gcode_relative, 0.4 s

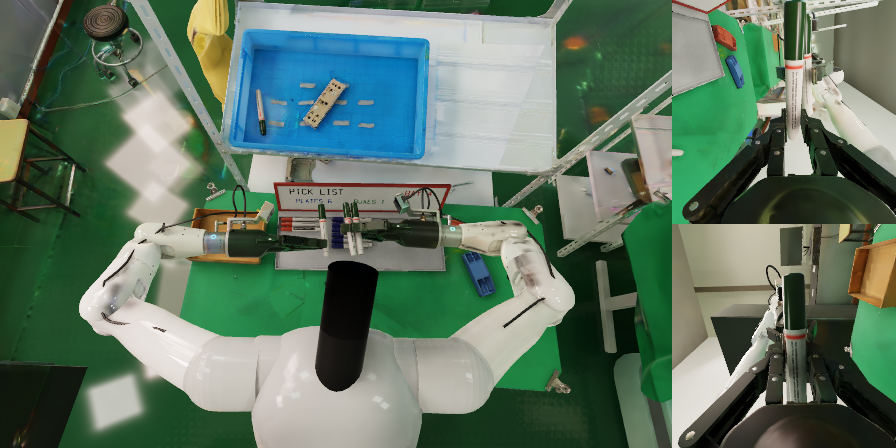R 340 -21 333, 6 100 -1, 0 -1 -100, 17. L 303 38 316, 3 -99 -10, -9 -10 99, 17. Camera 32 10 1247, 33 -1 -94, 1 -100 1

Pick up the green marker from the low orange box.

T1 G91 G1 X0.0 Y0.0 Z0.0 A0.0 B0.0 C0.0 S0.0
T2 G91 G1 X-5.2 Y-11.3 Z10.2 A-3.6 B3.1 C0.4 S0.0
